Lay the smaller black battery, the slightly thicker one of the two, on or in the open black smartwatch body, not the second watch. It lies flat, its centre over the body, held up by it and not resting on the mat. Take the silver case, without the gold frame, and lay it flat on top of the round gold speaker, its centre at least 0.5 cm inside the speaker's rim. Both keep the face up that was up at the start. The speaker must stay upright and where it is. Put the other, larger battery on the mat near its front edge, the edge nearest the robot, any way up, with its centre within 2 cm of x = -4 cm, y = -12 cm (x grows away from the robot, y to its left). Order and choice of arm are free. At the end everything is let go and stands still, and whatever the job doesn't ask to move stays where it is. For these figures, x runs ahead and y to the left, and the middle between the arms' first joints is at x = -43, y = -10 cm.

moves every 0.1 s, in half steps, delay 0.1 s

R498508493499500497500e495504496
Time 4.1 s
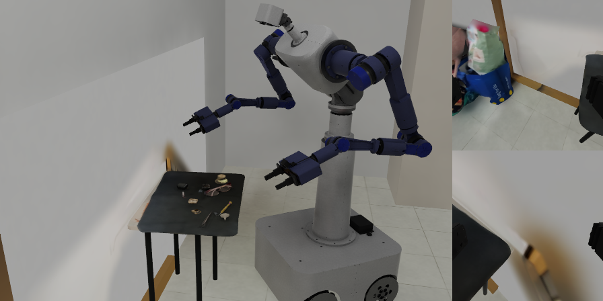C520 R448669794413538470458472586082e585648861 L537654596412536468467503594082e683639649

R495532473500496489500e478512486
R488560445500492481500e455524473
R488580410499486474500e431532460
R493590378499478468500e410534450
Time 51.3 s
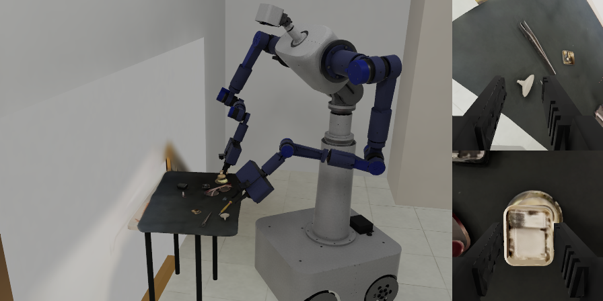C520 R496710751463593497492500600032e512645840 L506696648432573504451451572023e643657648

R496502501
R493504502500500500504
R493504502
R492504504500500500490
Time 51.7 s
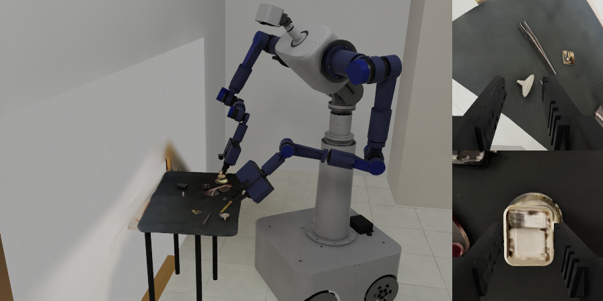C520 R495710752463593497492500600032e512644840 L506696648432573504451451572023e643657648

R494506504
R494506504500500500504
R493504502
R493504502500500500490
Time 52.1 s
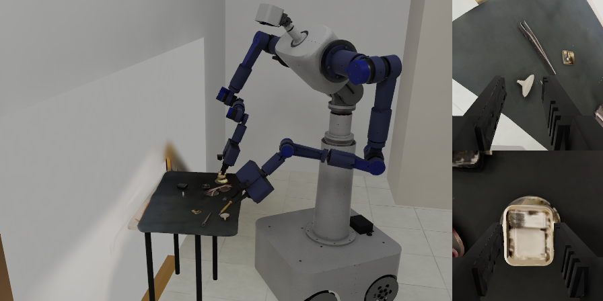C520 R494711752463593497492500600032e512644841 L506696648432573504451451572023e643657648

R497502501
R499504502500500500504
R500508500
R500508500500500500490
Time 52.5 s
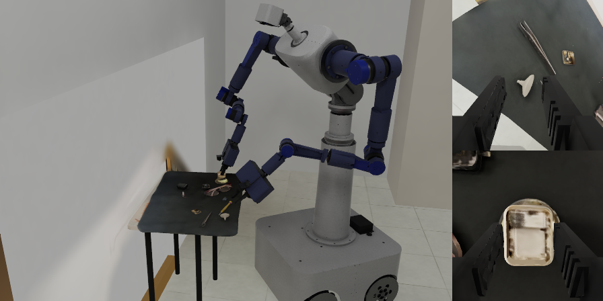C520 R493712752463593497492500600032e512644841 L506696648432573504451451572023e643657648

R500506500
R500504500500500500504
R500504500
R500506500500500500490
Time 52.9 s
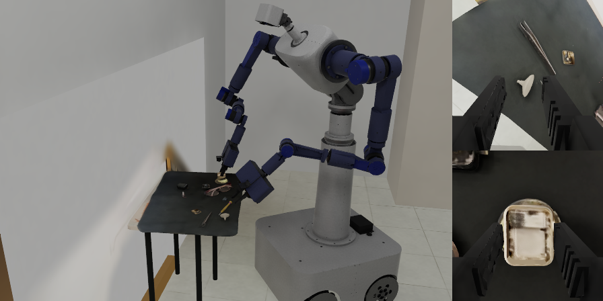C520 R493713752463593497492500600032e512644842 L506696648432573504451451572023e643657648

R500506500
R500500500500500500504
hold
R500502500500500500490
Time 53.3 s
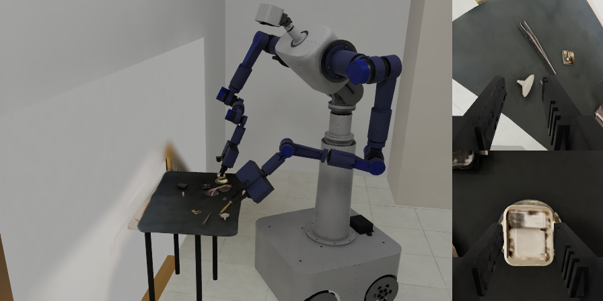C520 R493714752463593497492501600032e512644842 L506696648432573504451451572023e643657648

hold
R500498500500500500508
R500496500
R500496500500500500514
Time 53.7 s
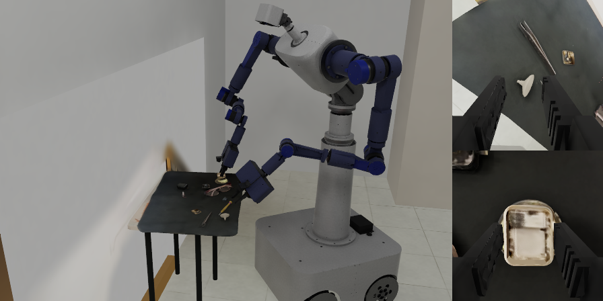C520 R493714752463593497492501600032e512644842 L506696648432573504451451572023e643657648

R500498500500500500511
hold
hold
hold
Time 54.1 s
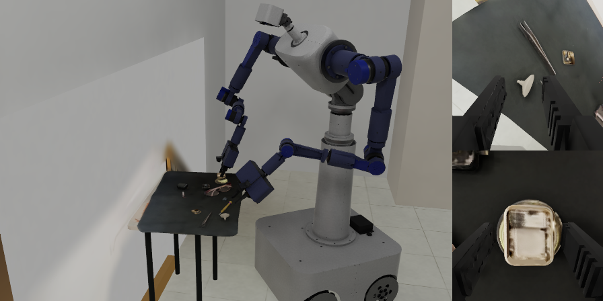C520 R493714752463593496492501600044e512644841 L506696648432573504451451572023e643657648

hold
R500478500
R500456500
R517440500
R535432502
R554430505
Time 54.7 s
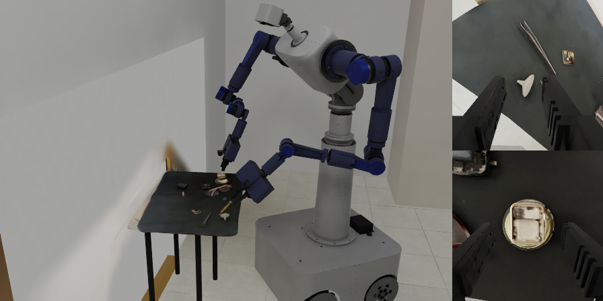C520 R496702753462593497492500600044e511644840 L506696648432573504451451572023e643657648

R566430505
R540460502
R511490500
hold
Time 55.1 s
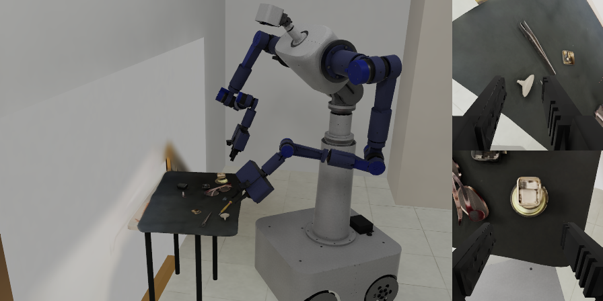C520 R505693753463593496491500600044e511644838 L506696648432573504451451572023e643657648

hold
hold
hold
hold
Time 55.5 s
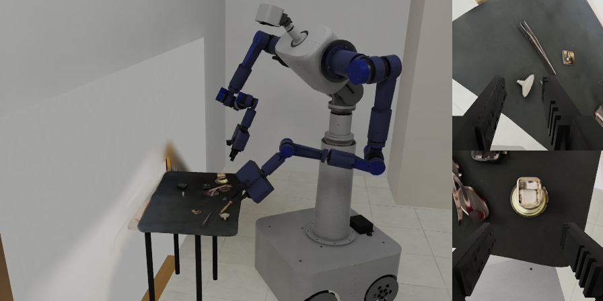C520 R505693753463593496491500600044e511644838 L506696648432573504451451572023e643657648

hold
hold
hold
hold
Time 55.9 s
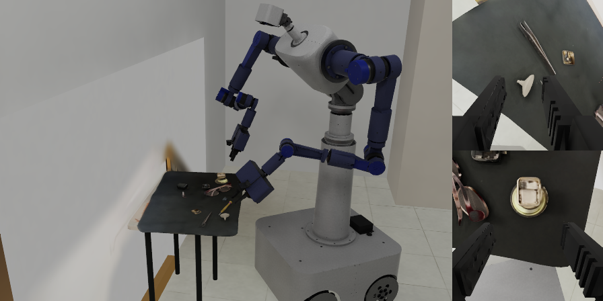C520 R505693753463593496492500600044e511644838 L506696648432573504451451572023e643657648

hold
hold
hold
hold
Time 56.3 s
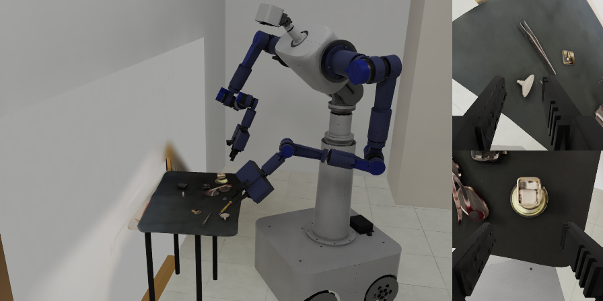C520 R505693753463593496492500600044e511644838 L506696648432573504451451572023e643657648

done
